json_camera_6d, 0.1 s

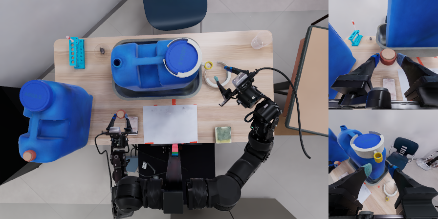R 195 -127 762, -63 -68 38, 72 -69 -6, 41. L -203 25 1031, 1 -97 24, 100 0 -6, 43. Camera 1214, -4 3 -100
{"right": {"position": [0.195, -0.127, 0.762], "rotation": [-0.308, -0.237, -0.922, 0.717, -0.694, -0.061], "gripper": 0.041}, "left": {"position": [-0.203, 0.025, 1.031], "rotation": [-0.054, -0.237, -0.970, 0.998, 0.000, -0.055], "gripper": 0.043}}

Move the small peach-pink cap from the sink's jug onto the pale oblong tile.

{"right": {"position": [0.195, -0.127, 0.762], "rotation": [-0.308, -0.237, -0.921, 0.716, -0.695, -0.061], "gripper": 0.042}, "left": {"position": [-0.198, 0.039, 1.055], "rotation": [-0.040, -0.234, -0.971, 0.999, 0.025, -0.047], "gripper": 0.036}}
